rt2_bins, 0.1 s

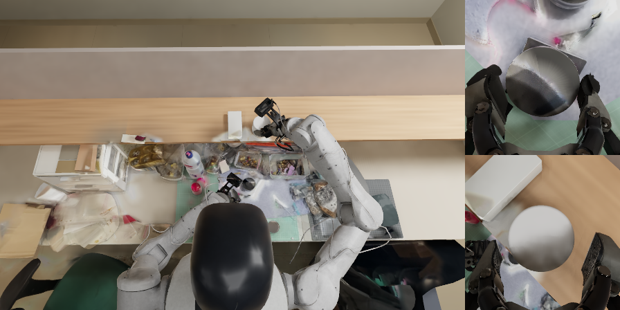R 597 -152 388, 51 51 -70, 71 -70 0, 99. L 386 -16 39, 35 -26 -90, -60 -80 0, 80. Camera 66 -11 1343, 39 -1 -92, -2 -100 1

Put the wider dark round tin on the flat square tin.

0 129 128 126 128 128 128 51 128 128 127 128 128 128 116
